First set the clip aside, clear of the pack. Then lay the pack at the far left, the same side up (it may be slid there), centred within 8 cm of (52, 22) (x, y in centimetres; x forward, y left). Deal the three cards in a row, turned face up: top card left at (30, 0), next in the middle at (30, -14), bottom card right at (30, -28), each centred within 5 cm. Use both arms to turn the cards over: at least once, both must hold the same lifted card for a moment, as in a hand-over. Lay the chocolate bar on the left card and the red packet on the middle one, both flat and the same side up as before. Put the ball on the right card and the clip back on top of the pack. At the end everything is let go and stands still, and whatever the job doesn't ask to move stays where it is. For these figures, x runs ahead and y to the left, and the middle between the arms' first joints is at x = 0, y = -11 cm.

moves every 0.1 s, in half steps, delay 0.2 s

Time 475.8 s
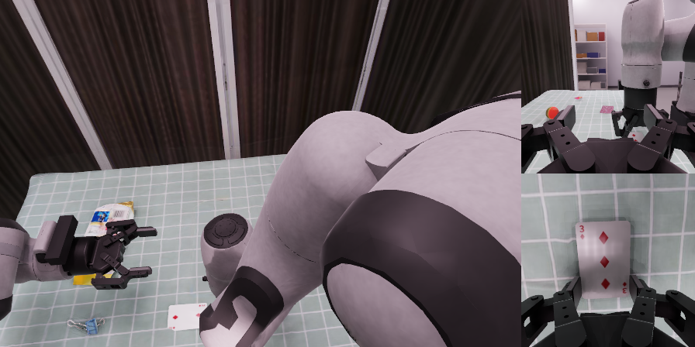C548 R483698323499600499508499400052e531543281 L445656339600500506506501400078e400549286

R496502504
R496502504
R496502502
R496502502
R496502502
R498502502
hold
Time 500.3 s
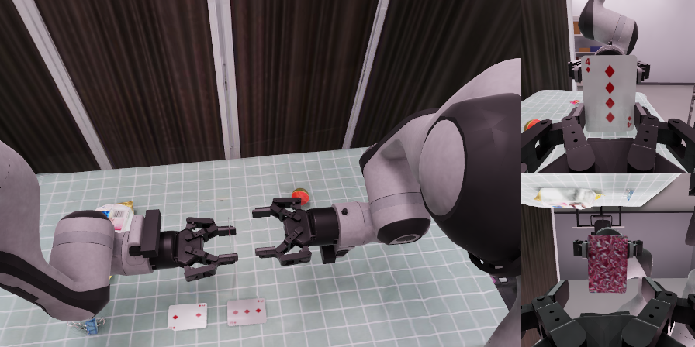C548 R497650346401505491509504400080e555544290 L484660343599507510510499400052e416546288

R570524525514480471500 L532502470499508542490
R576524529514478469500 L538502471499504544490
R584528530514478467500 L538506471501504546490
R576526525512480471500 L530506474501502540490
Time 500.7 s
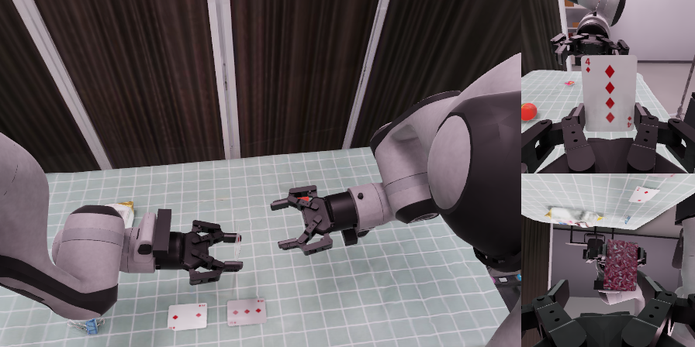C548 R506653351403520485517511402080e557544290 L488664340597524506507498400052e422542281

R582528530512480469495 L532506474501502542490
R588532532512480467495 L532508476501500544490
R580530526510482471500 L525506480501500538490
R584532530510482469500 L530506476501502540490
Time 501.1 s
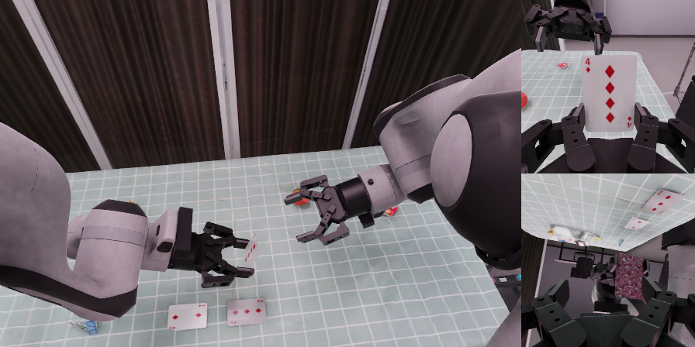C548 R516657356409537480527517405076e557544290 L493667338590543505507498400052e428539274

R590536532512480467500 L532508476501502544490
R580534527510482471500 L525506480501500538490
R586536532510480469500 L531504482501500540490
R592540534512478467500 L533504484503500542490
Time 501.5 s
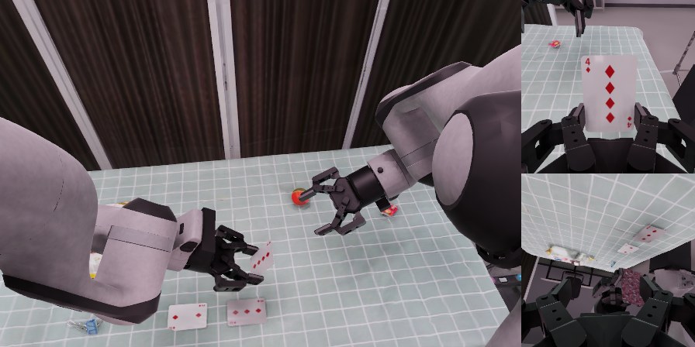C548 R526659361417552479536520409075e558544290 L498671335581559503506497400052e433538269

R582538530510480471500 L527500490504500536490
R586540534512480469500 L533500490503502538490
R592542534514478465500 L535502492503504540490
R582540528512480469500 L530500498504504536490
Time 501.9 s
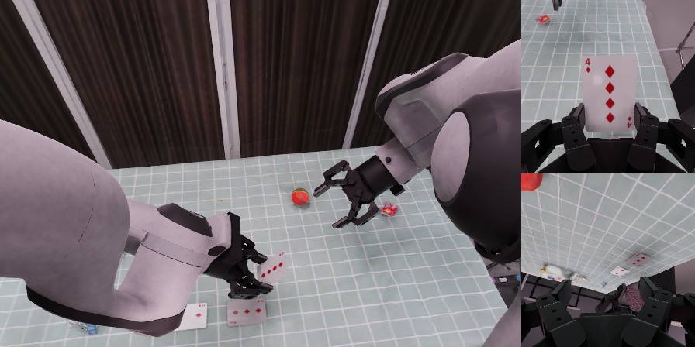C548 R535663366427564478545520413075e558545291 L502674332569572503508497400052e437537265

R586538532512478469500 L536502498503504538490
R590540534514476465500 L540508497503504540490
R580536529512480469500 L536510500502504534490
R584538534512478467495 L544516499502504534490
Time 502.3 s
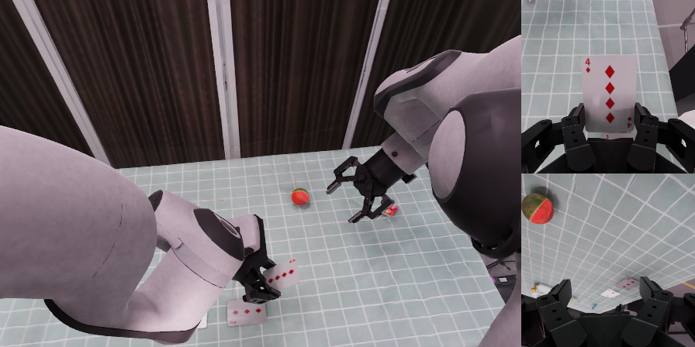C548 R546666371439577479554520418075e558546292 L505676330553585502508497400052e440537264

R590540534512478465495 L548522499502504536490
R582536530510480469495 L544520503502502530490
R588536534512480467500 L550522501502502532490
R594538536512478465500 L548520503502502530490
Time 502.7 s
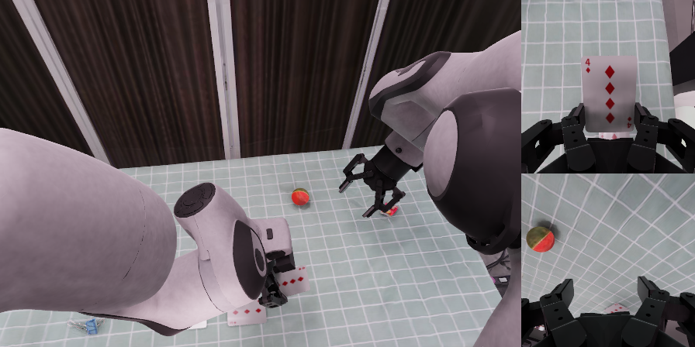C548 R555670377453587482563518424071e557547294 L509678327535594500507497400052e442538266

R578532527510482471500 L540516507502502526490
R563526520505484478500 L536512508503502518490
R569528523508482474500 L536518504500502524490
R586534532510480467500 L534522502500502532490
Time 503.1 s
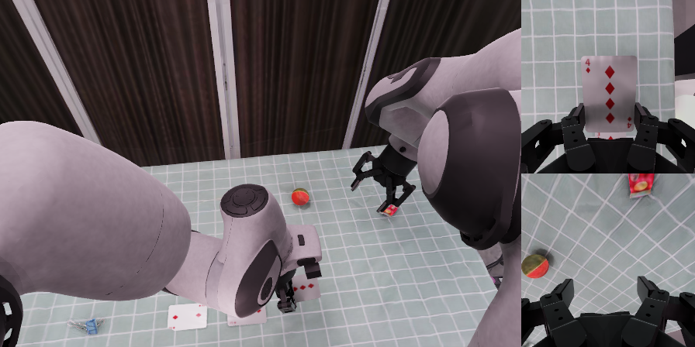C548 R564673381466593486569515429070e557548295 L513681326522598500508498400052e444540270

R582532530510482469500 L534518504498502530490
R588538532510480465500 L542526507500502524490
R592542536513478461500 L540536509501504520490
R580538529510480467500 L531532512501504516490
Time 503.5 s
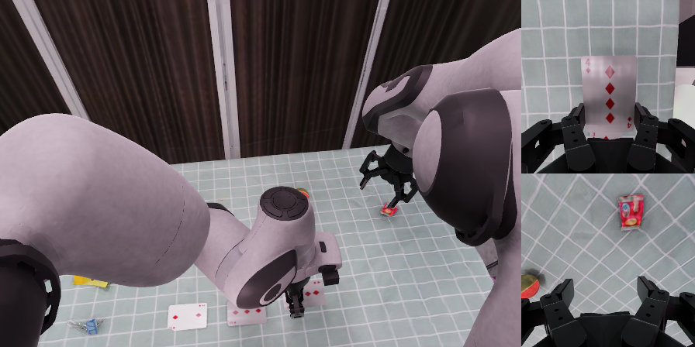C548 R573676386479597492575511435070e557549297 L516685324507600498508498400052e447542274

R569546523508482470500 L527550512501504510490
R563556516506484474500 L525562514504502506490
R557568512503486480500 L521560515
R548574505499490486500 L521550517
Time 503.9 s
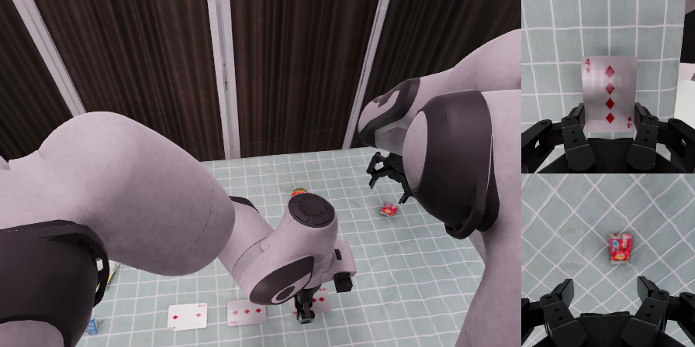C548 R581681391493600498580504441070e556551300 L518691323500600497508497400052e451545280

R540572499497492490500 L523536518504504498490
R534552498497494492500 L523518520506504498490
R530542500496494494500 L523506522508504497490
R526534502496494496500 L523500522508504497490
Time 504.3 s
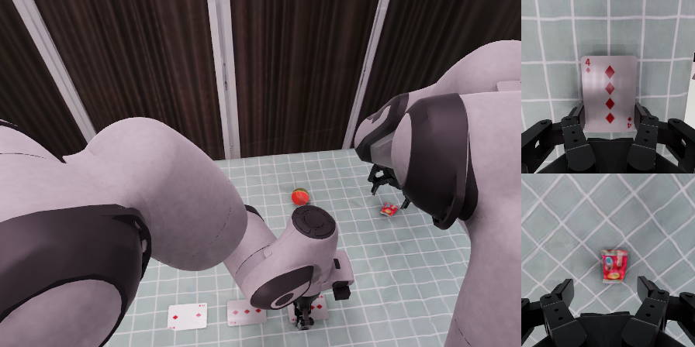C548 R584690392498600499582502443070e556555305 L518699323499600495509495400052e455549284

R524532504498496496500 L521500519508504499490
R522532505 L521500517508504499490
R522532505 L521502517508504499490
R520530505 L521502517508504499490
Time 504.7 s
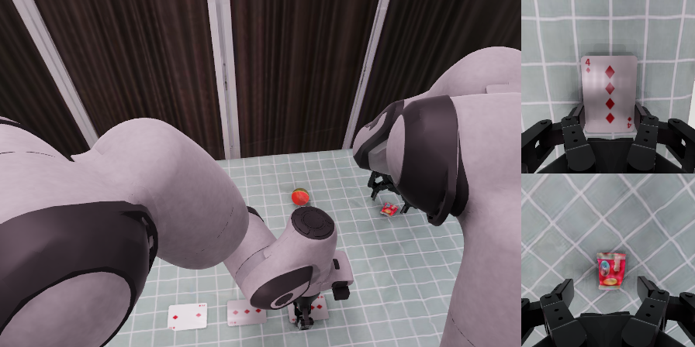C548 R585694392499600499582501443070e556557307 L518700323499600496508496400052e455550285

R518528505 L521500517508504499490
R518526505 L521500517506504498490
R518524505 L521498517506502496490
R518522505 L521498517506502496490
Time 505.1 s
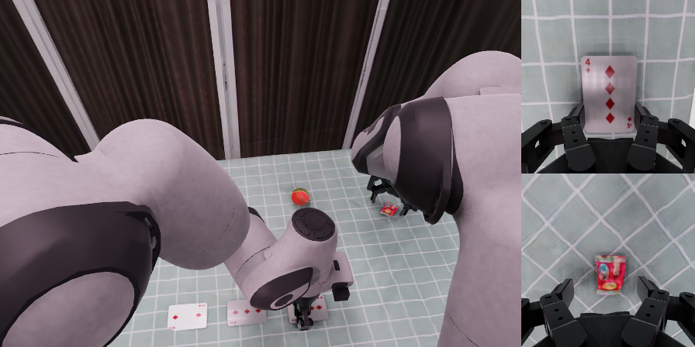C548 R585696391499600499582500443070e556558308 L518700323499600496508496400052e456550285

R520520505 L521496517506502496490
R520516505 L521496517506502498490
R520514507 L521496517506502498490
R518512507 L519496517506502498490
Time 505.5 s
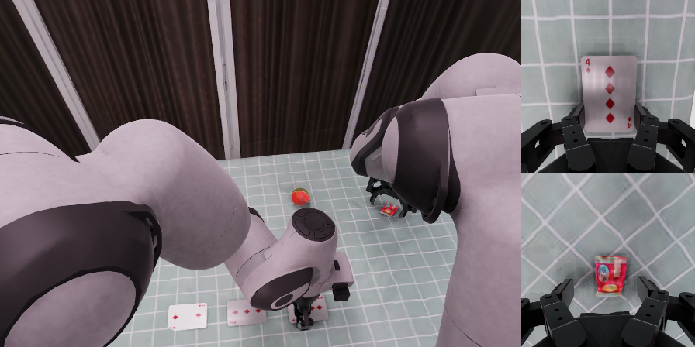C548 R585698391500600499582500443070e556559309 L518700323499600496508496400052e456550286

R518512505 L519496515506504498490
R518512505 L519498515506504498490
R518512505 L519498515506504498490
R518512505 L519498515506504498490
R518512505 L519496515506504498490
R518512505 L519496517506504498490
R518512503 L517496515506502498490
R514510503 L515498513506502498490
R506506500 L513498511506502498490
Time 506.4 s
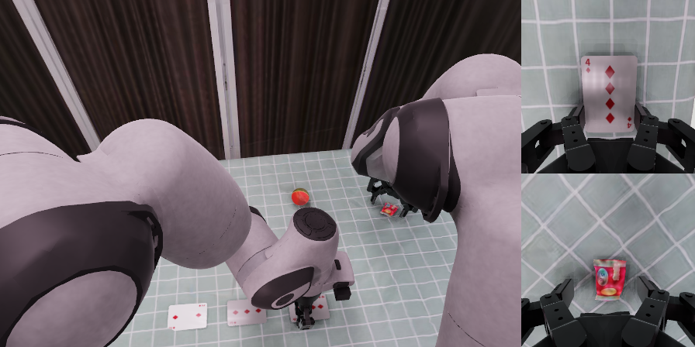C548 R586698392500600499582500443070e557559310 L519700324500600496508496400052e456550286

L513498511506502498490
L513498511
L511498511
L511498511
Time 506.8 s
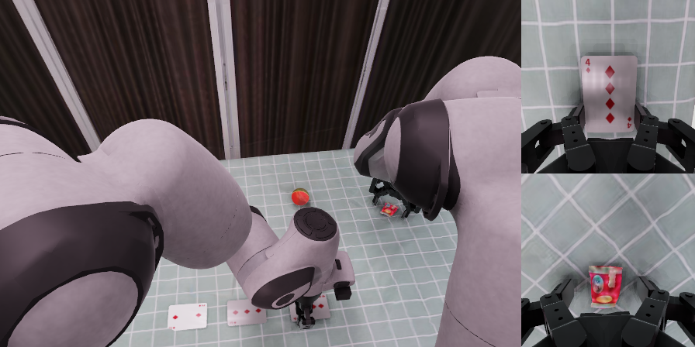C548 R587700392500600499583500444070e557560310 L519700324500600497508497400052e456550286

L511498511
R500498498 L511498511
R500498496 L513498509
R500498496 L512498507
R500498496 L510500505
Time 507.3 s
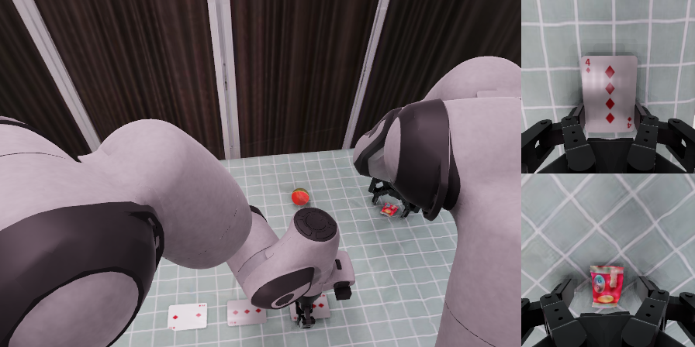C548 R587699393499600499583500444070e557560310 L519700325500600498507498400052e456550286

R500498496 L506500504
R500498496 L504500504
R500498496 L504500506
R500498496 L504500504
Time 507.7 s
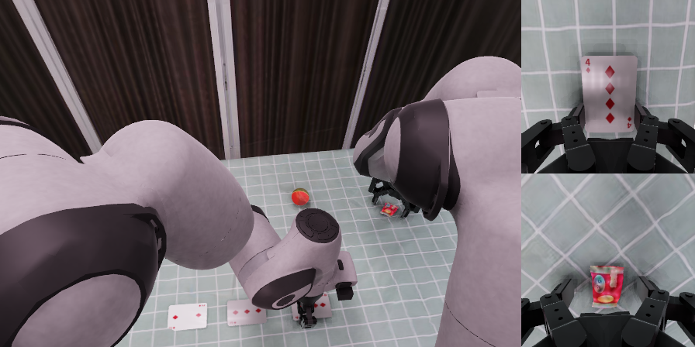C548 R587699393500600499583500444070e557560310 L520700325500600498507498400052e457551285

R500498498 L504500504
L506500504
L506500504
L506500504
L504500504
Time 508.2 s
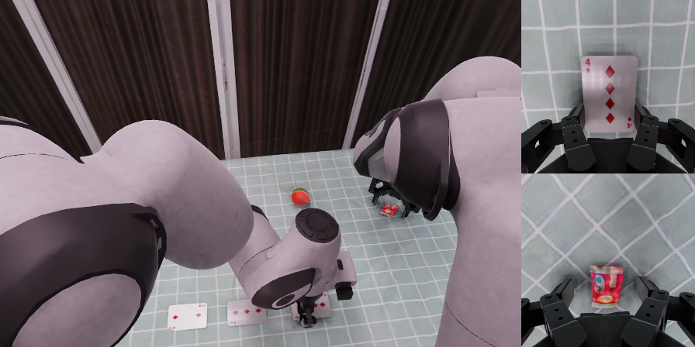C548 R587699392500600499583499444070e557560310 L520700325500600499507499400052e457551286

L504500504
L504500502
L504500502
L504500502
L504500502
L502498502
L502500502
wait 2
